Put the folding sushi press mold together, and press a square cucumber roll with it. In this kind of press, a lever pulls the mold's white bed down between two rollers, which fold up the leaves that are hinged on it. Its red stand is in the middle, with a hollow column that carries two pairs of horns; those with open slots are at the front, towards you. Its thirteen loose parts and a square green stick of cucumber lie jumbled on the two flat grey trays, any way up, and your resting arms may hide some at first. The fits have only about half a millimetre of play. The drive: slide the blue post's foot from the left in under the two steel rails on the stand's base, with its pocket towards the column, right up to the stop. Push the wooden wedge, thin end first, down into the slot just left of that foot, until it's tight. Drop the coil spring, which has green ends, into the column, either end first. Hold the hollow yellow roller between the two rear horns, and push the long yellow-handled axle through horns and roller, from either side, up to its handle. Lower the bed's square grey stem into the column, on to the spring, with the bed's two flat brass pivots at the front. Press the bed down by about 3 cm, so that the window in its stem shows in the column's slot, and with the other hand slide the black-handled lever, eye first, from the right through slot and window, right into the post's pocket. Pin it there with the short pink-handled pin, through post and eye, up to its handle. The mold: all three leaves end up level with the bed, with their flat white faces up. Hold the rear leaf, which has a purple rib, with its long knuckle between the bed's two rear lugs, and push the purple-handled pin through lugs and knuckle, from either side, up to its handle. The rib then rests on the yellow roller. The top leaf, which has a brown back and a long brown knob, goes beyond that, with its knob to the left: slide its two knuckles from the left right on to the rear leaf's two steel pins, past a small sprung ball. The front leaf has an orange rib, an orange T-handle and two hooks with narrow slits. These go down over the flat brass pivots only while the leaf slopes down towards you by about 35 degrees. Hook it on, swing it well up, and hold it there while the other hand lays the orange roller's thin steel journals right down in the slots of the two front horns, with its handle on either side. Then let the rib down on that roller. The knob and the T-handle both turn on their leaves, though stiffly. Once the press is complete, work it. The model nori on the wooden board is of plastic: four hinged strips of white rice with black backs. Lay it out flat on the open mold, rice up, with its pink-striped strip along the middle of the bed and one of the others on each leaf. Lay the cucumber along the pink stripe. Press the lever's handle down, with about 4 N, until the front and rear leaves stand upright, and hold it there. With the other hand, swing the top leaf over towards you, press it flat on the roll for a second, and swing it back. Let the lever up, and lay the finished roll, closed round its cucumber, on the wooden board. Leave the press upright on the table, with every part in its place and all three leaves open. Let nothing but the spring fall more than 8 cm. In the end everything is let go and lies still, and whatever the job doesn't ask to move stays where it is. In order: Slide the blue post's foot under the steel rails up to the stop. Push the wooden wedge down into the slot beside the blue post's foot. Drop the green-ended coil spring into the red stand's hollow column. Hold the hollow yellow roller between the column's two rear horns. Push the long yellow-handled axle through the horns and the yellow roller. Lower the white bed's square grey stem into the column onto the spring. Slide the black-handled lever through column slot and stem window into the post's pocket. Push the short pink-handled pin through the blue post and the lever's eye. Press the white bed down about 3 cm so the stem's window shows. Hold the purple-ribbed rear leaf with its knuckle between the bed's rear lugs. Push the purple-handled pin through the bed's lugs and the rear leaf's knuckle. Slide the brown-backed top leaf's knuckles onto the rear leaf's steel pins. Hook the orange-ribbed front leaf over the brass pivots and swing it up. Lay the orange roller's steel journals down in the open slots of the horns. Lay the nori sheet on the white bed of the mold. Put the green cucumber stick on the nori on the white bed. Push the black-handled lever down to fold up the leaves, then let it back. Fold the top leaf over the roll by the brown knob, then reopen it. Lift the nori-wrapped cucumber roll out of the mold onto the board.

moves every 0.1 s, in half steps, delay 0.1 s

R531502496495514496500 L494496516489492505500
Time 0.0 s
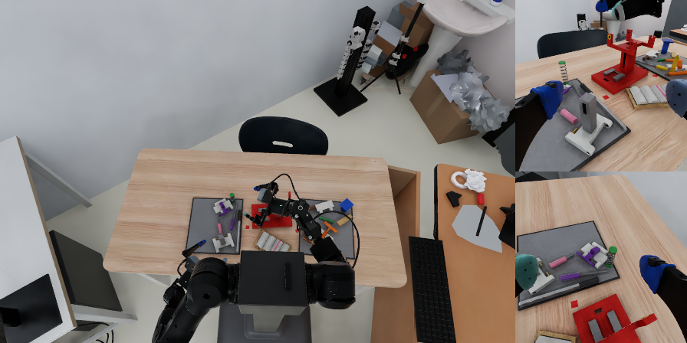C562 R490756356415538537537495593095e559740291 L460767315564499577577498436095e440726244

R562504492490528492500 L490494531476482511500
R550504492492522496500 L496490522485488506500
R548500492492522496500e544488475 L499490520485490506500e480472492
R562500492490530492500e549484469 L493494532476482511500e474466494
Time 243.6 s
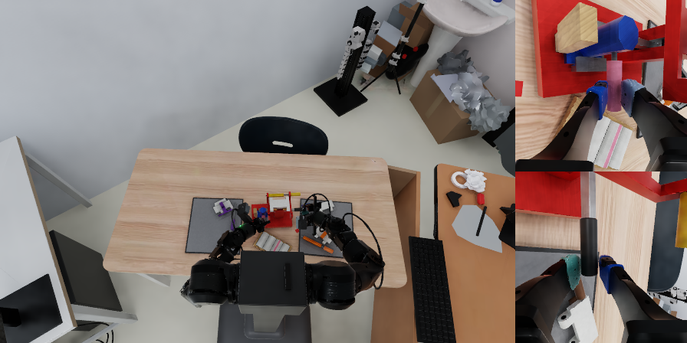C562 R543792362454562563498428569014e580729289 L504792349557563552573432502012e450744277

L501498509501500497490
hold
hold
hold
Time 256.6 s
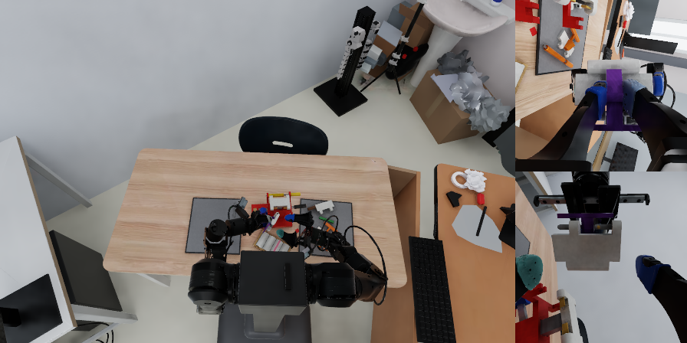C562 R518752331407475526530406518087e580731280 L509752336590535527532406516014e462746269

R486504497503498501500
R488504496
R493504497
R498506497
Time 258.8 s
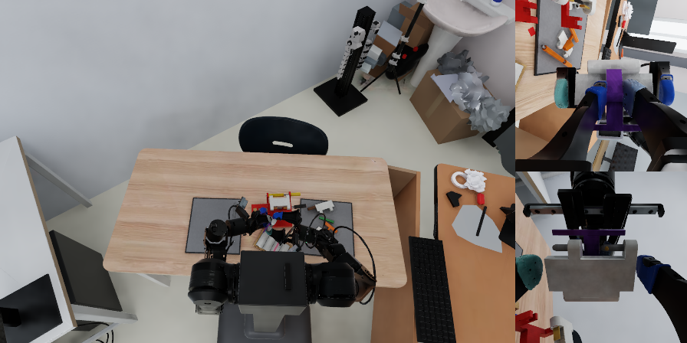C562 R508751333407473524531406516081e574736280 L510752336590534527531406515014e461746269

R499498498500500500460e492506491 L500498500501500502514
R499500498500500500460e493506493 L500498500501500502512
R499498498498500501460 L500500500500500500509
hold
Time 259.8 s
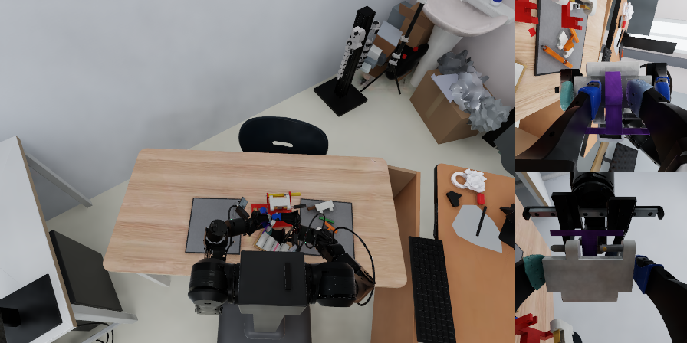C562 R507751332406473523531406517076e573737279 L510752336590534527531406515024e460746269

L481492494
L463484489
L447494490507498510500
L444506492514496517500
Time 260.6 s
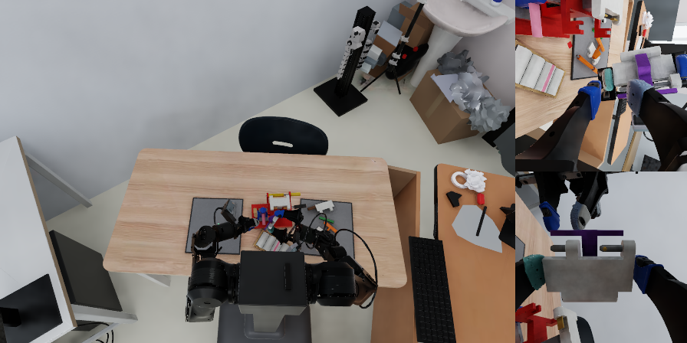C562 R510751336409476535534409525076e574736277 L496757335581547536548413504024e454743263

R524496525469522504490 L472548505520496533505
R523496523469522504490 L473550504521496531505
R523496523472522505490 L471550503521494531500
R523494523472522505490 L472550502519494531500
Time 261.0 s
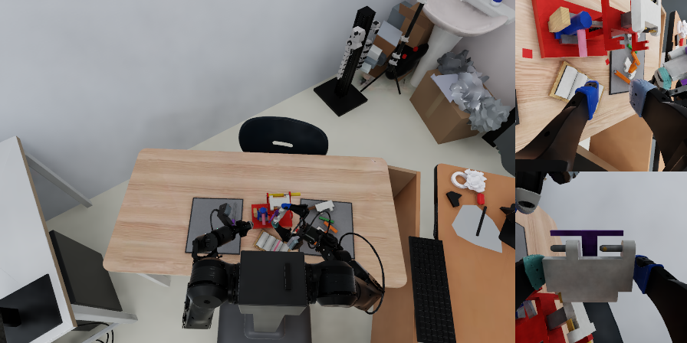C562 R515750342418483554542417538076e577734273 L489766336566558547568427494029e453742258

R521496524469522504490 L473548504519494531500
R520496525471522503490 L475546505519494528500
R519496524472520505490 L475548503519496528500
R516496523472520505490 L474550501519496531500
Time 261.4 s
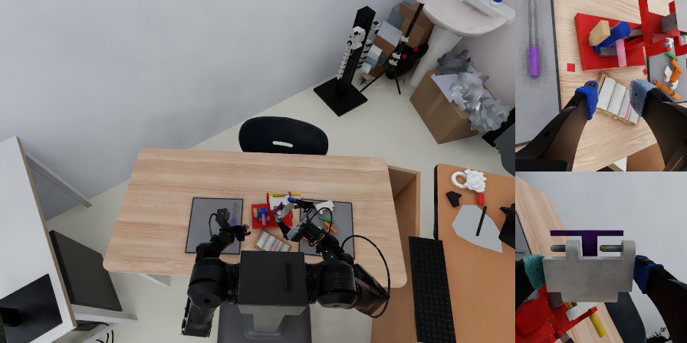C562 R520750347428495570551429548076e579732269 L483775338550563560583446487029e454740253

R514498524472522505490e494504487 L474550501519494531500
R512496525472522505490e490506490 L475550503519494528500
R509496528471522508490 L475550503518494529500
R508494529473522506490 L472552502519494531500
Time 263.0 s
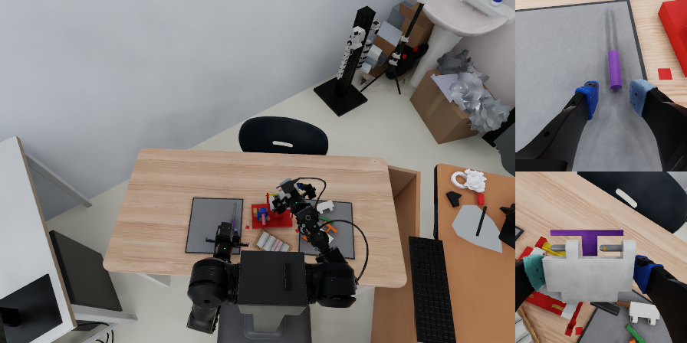C562 R525757368479562576590481540076e561741285 L469799344511555583599501487029e457742257

R484512530471522503490
R485510532472522505490
R485512532472522505490
R485512532471524503490
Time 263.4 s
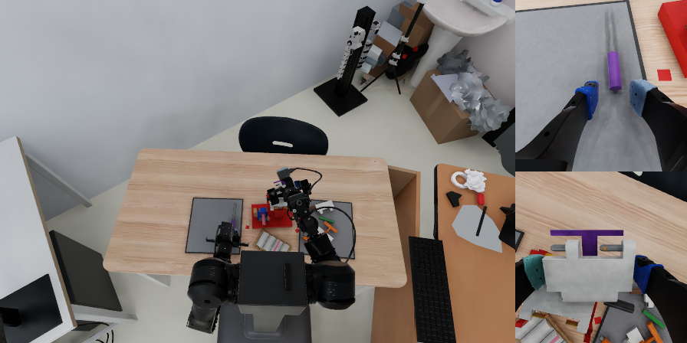C562 R523760373488577563596492528076e552740296 L469799344511555583599501487029e457742257

R484514530469524504490e476464567
R484514530469522504490e481456568
R488514528471520500490
R484512523477518501490
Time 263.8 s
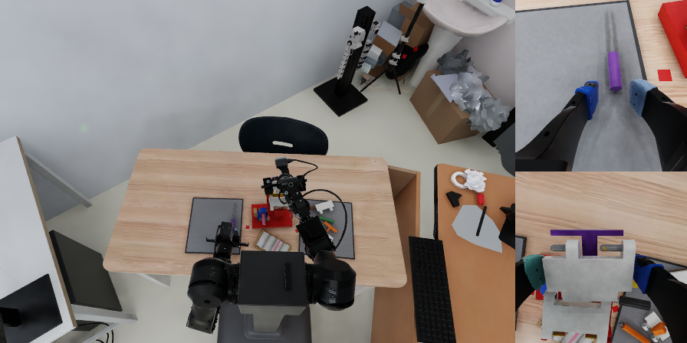C562 R520763379495588547599499512076e546734307 L469799344511555583599501487029e457742257

R484510516479514502490
R495510503488508501490e504476524
R499508496e520490511 Le489498502
R510508493 Le489498502
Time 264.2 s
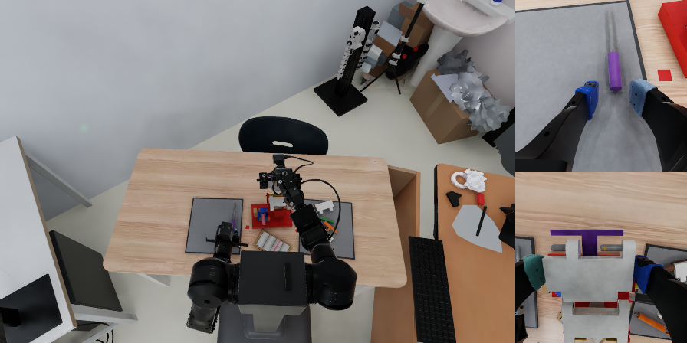C562 R517766380496593535600503504076e543728313 L469799344511555583599501487029e457742257

R505506494501502497490
R502510489
R502510489
R502504496e512496504
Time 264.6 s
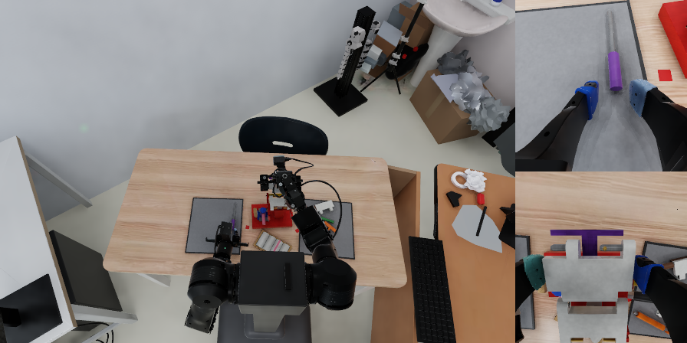C562 R518767379497593536600502504076e545729313 L469799344511555583599501487029e456742257

Re512492507
R506496505
R506496505
R505498504
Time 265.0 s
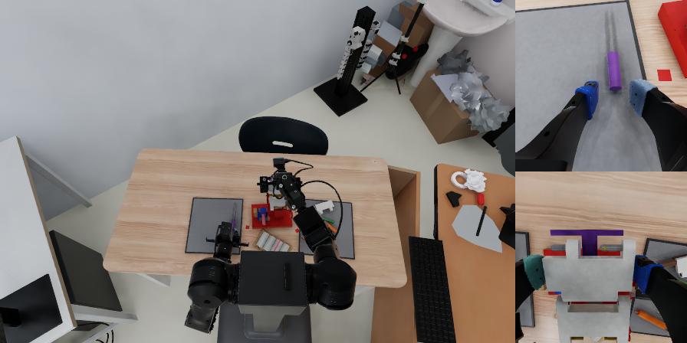C562 R517768378497594535600502504076e546729313 L469799344511555583599501487029e456742257

R502498503
hold
hold
hold
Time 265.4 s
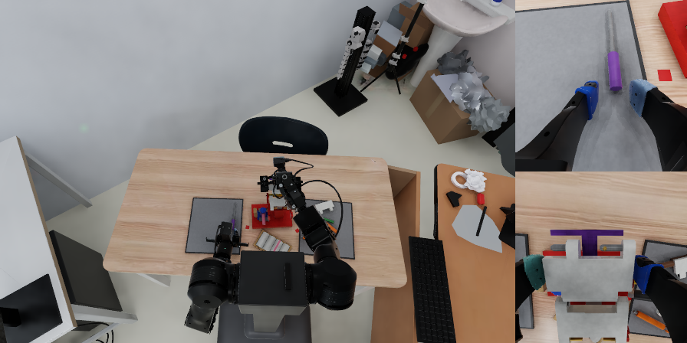C562 R518767378497593536600502504076e546729313 L469799344511555583599501487029e456742258

hold
L505508518502494499500
L512514538502490499500
L514516539502494499500
L509516528
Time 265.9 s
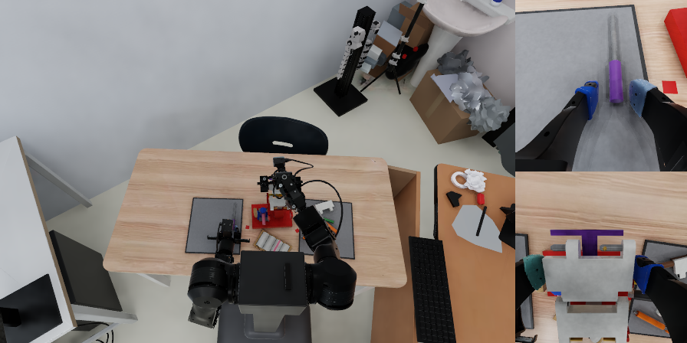C562 R518767378497593536600501504076e546729313 L470801349507554584600500491029e458744261

L504518517
L505512514
L505506507499500498471
L506504501499502498471
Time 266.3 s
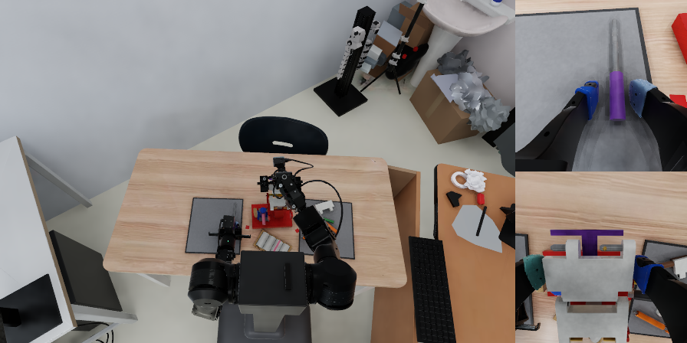C562 R518767378497593536600501504076e546729313 L470803352506554584600501492022e459745266

L501488497500500500485e483496497
L495474496498500501488e478494489
L499450498501500502488
L503442493500500500488
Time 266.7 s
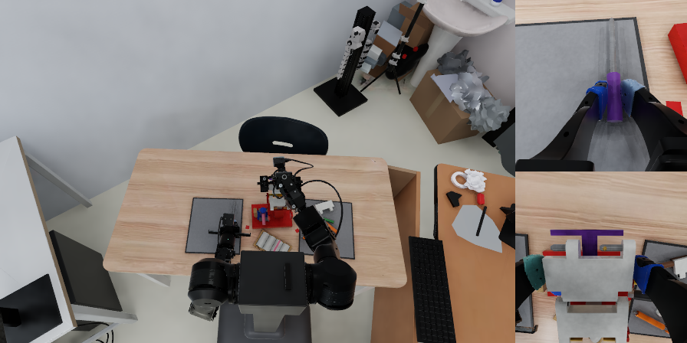C562 R518767378497593536600501504076e546729313 L470800353507554584600501492012e457745266

L501460497
L497482499
L498500497
L497502495
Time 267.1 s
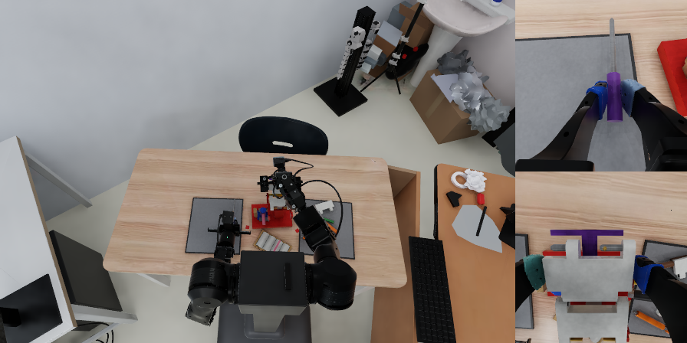C562 R518767378497593536600501504076e546729313 L471793353507553584600500491012e455744263

L497502495
L497502495
hold
hold
hold
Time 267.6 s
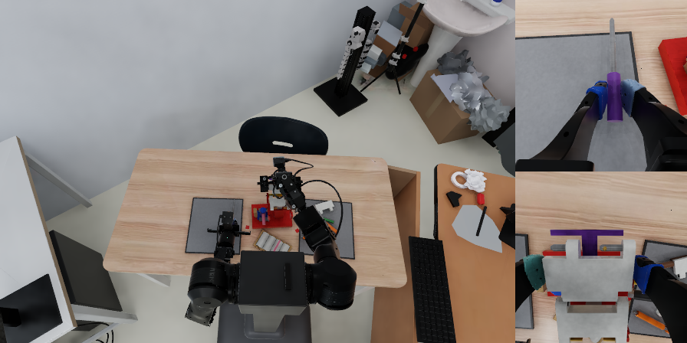C562 R518767378497593536600501504076e546729313 L470794353507553584600501492012e455744262

L505492504506514505490
L510484510512528511490
L511480512515532514490
L511482509515532514490
L509478513516532513490
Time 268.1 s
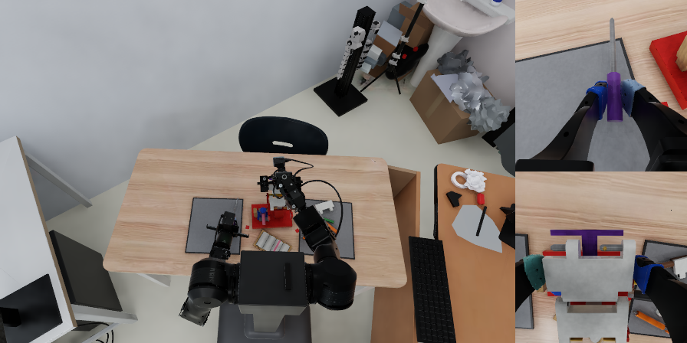C562 R518767378497593536600501504076e546729313 L471791353518548586596510475012e450742263

L509478513515532511490
L509478513515532511490
L509478513516532513490
L506480513515532514490
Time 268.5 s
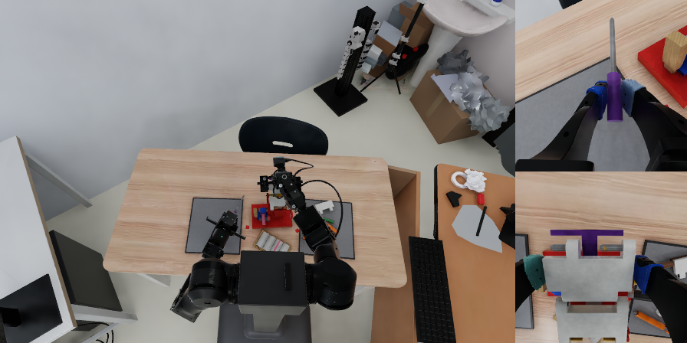C562 R518767378497593536600501504076e546729313 L473786355533541585587522455012e444740266

L506480513515532514490
L507480514516532513490
L507480514515532511490
L506480513513530513490
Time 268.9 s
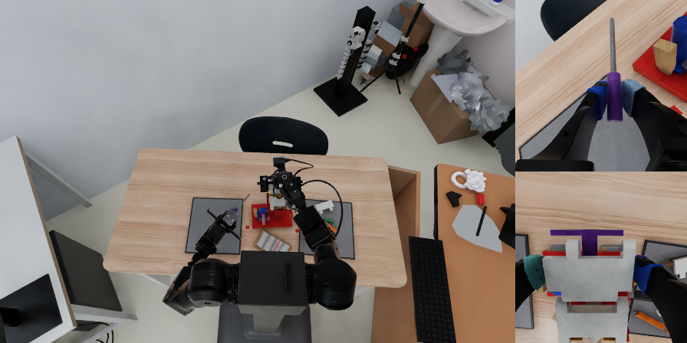C562 R518767378497593536600501504076e546729313 L475782357549536579572535440012e439738271

L506478513515530514490
L508478512516532513490
L506478513515532511490
L505480514513530513490
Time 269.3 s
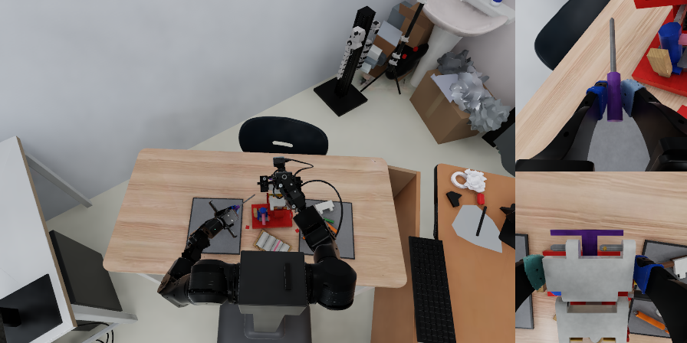C562 R518767378497593536600501504076e546729313 L477778359563533570553548430012e435736277

L505480514515530514490
L506480513515530514490
L505480514513530513490
L505478514513532513490
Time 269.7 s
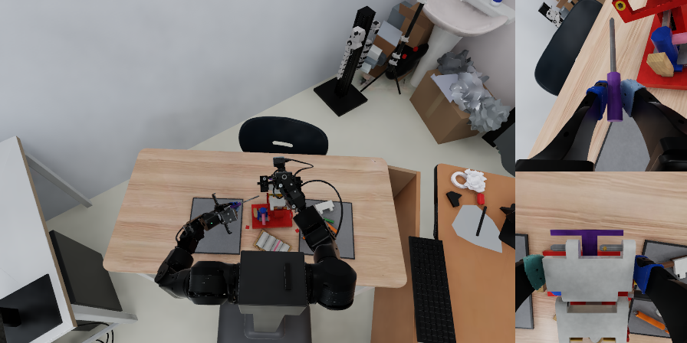C562 R518767378497593536600501504076e546729313 L478774361574533558531560426012e433733284

L505478514515530514490
L505478514515530511490
L506480513515532511490
L509486513508518509490
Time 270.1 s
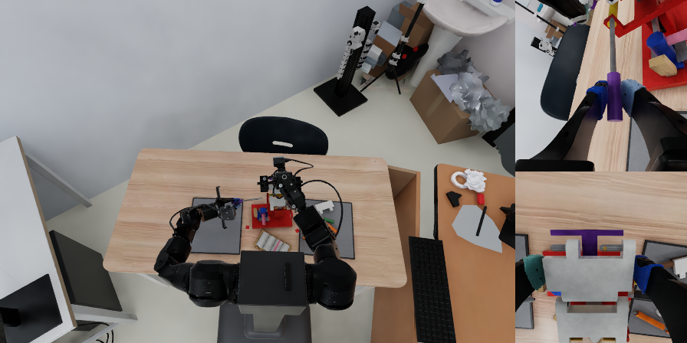C562 R518767378497593536600501504076e546729313 L480770362583536543508569428012e432730291

L514492510504506502490
L520496501
L521494503
L521494503502504499490
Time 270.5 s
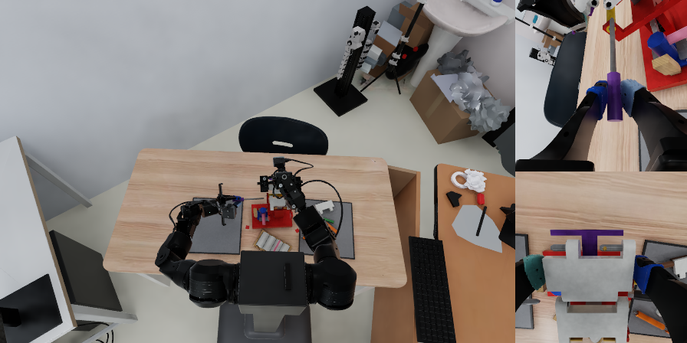C562 R518767378497593536600501504076e546729313 L481769363584537540502571430012e433729294

L518496502
L511496502
L507496503
L504496502
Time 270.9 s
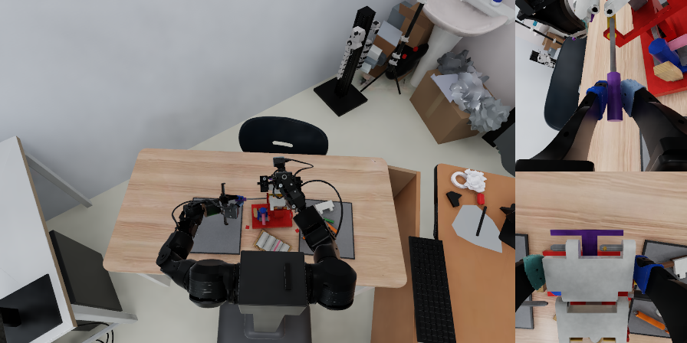C562 R518767378497593536600501504076e546729313 L484769363584536539502571430012e434730295

L504496502
L504496502
L504496502
L504498502
L504498502
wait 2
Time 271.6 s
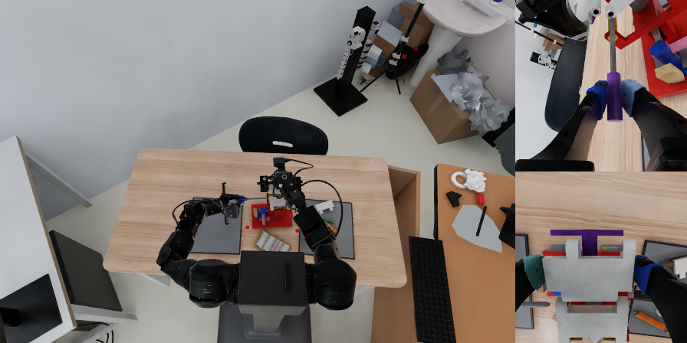C562 R518767378497593536600501504076e546729313 L484768364585536539501572430012e434730295

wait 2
R501502497
R501502494
R503502493
R501502494
R499502496
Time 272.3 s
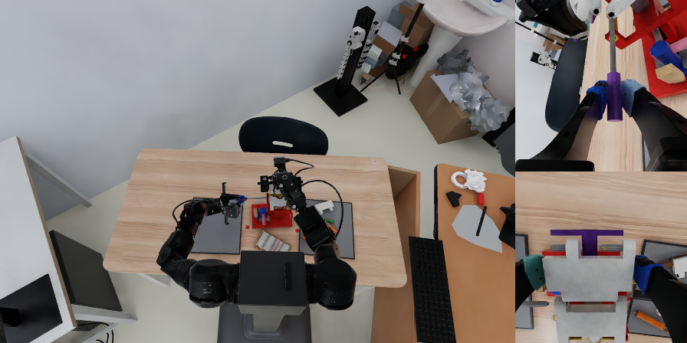C562 R518767378497593536600501503076e547729313 L484768364585536539501572430012e434730295

R501504497
R499504498
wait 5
R499504496
R499506491
R501508487501500497490
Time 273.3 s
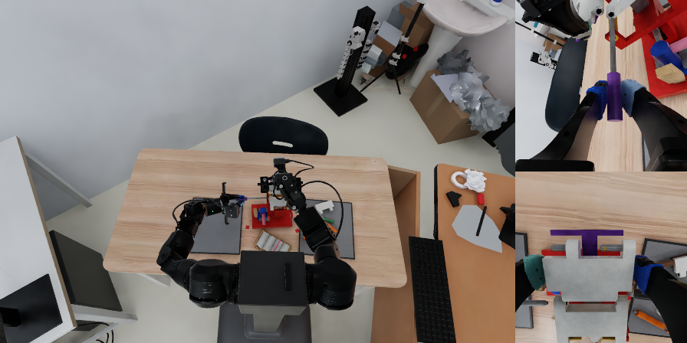C562 R518768377497593536600502504076e547730312 L484768364585536539501572430012e434730295

R502506489
R500506490
R502506489
R502504489
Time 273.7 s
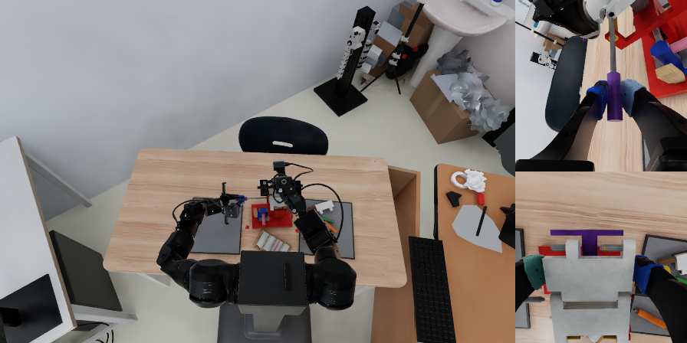C562 R518770375498593536600500504076e548731311 L484768364585536539501572430012e434730295

R501502494e512498499
Re509496503
hold
hold
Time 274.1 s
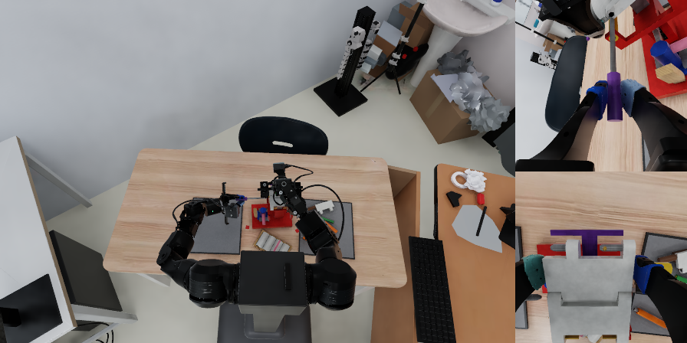C562 R518771374499593536600500504076e549731310 L484768364585536539501572430012e434730295

hold
R500496500 L502500499501498502490
R498494501497502499490 L504500499502496503490
R499496503 L505500497
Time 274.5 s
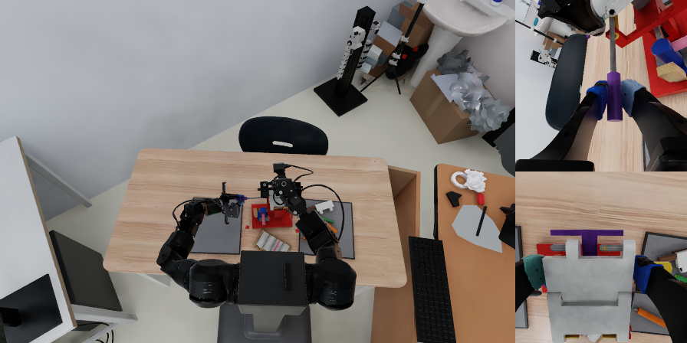C562 R518770374499593536600500503076e549731310 L485768364584537540501572431012e434730295

R499496503
hold
hold
hold
hold
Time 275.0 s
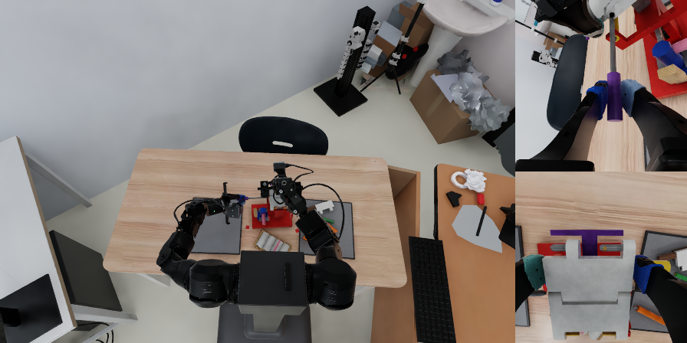C562 R518770374499594535600500503076e549731311 L485768364584537540501572431012e434730295

hold
hold
L506500501
L512502499
L518500498499502498490
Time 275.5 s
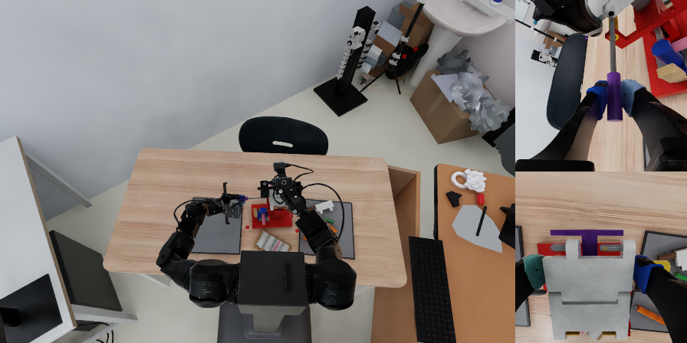C562 R518770374499594535600500503076e549731311 L485768364583538541501572431012e434730295

L524500496
L521500498
L519500499
L518502498
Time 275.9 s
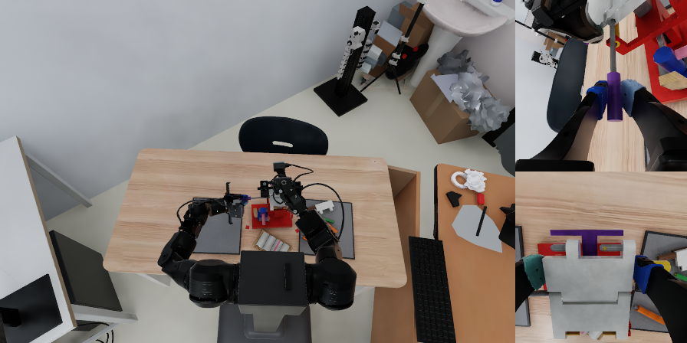C562 R518770374499594535600500503076e549731311 L488768364584537540501573431012e435731295

L518502498
L515502497
L515502497
L512502497
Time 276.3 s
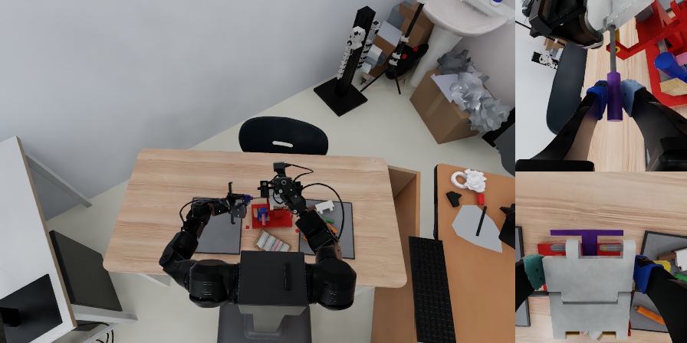C562 R518770374499594535600500503076e549731311 L490768364584537541501573431012e435731295

L511502498
L508502497
L508502497
L506502498
L508502497
L506502498
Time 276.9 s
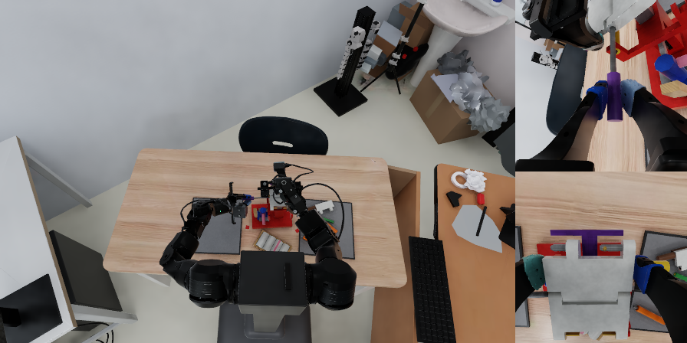C562 R518770374499594535600500503076e549731311 L491768364584537541502573431012e436731295

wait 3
L506500501
L514498503
L521498503
L520500501501502502490
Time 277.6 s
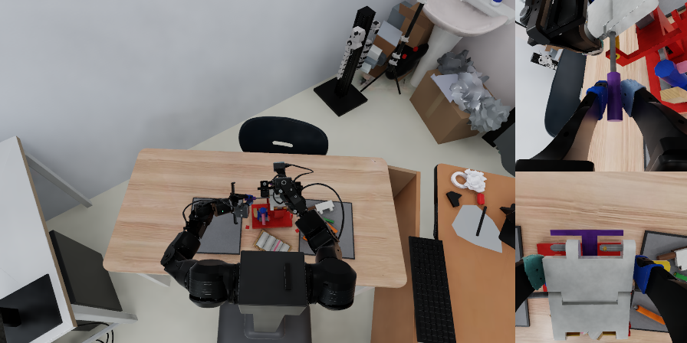C562 R518770374499594535600500503076e549731311 L493768364584536540502572431012e436732295

L516502499
L512502499
L512502499
L514502500
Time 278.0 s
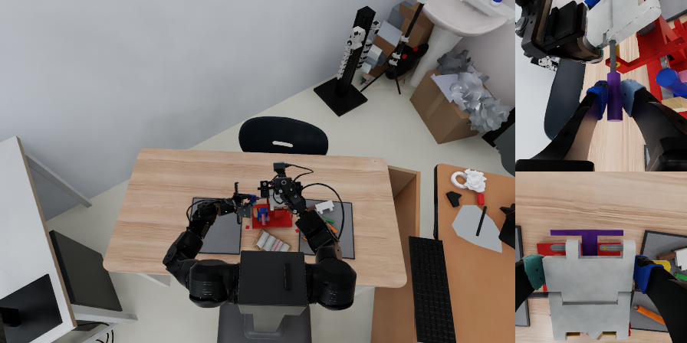C562 R518770374499594535600500503076e549731311 L496768364584536540502572431012e438733296

L513502498
R500500500500500500514 L506502498
R500500500500500500512
R500500500502500499510
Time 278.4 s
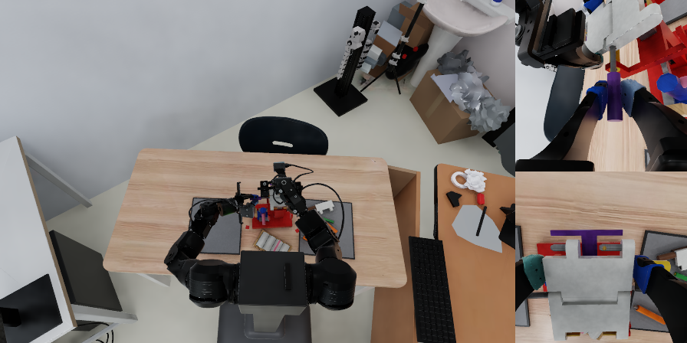C562 R518770374499594535600500503081e549731311 L498768364584536540502572431012e438733296

hold
hold
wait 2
R501484494
R502468489
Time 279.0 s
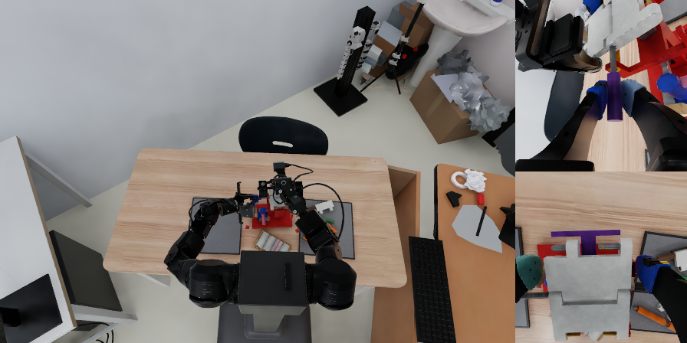C562 R518769374499594535600500503086e549731311 L498768364584537540501572431012e438733296

R507458476503496505500
R512456468507492510500
R514470454510486515500
R515482448514480520500
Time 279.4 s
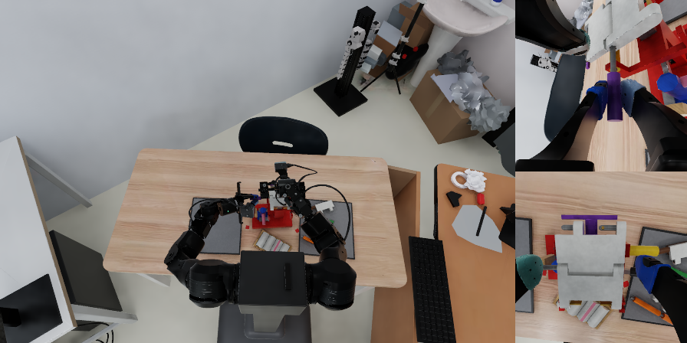C562 R519761369494592538600504507086e554732308 L498768364584537540501572431012e438733296

R513492467509486513500
R512494472508490512500 L507500500
R510492469510488515500 L512500499
R518496466508488512500 L513498501
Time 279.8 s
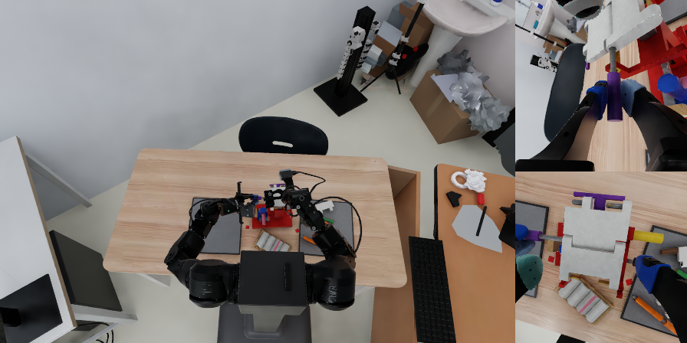C562 R520759362479588543597514519086e562735300 L499768364584537540501572431012e439733296

R511498480505494507500 L507498500
R507496485505496507500 L506500498
R508496483505494507500e530494480 L506498501
R512498482503494505500e534490479 L506498501
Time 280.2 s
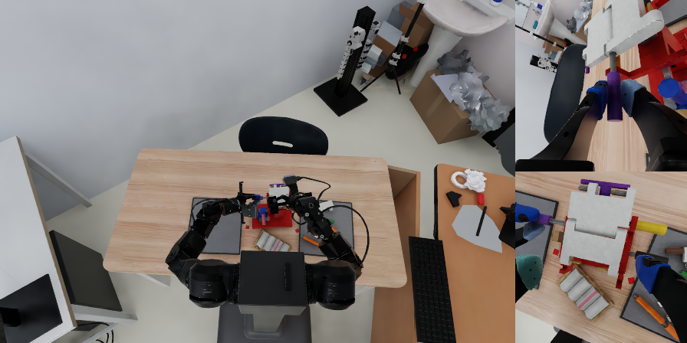C562 R522758357471584546595519525086e566736294 L500768364584537540501572431012e439734296

R511498485505494504500 L506498501
R505500482503494505500 L506498501
R509500484503494505500 L507498500
R508498487503494505500 L506500498
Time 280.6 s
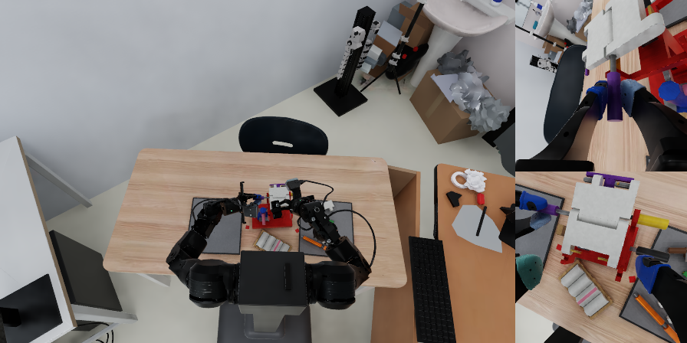C562 R523757354466582547593522530086e571735290 L501768364584537540501572431012e440734296

R507500493 L504498499
R505500497
hold
R504502499
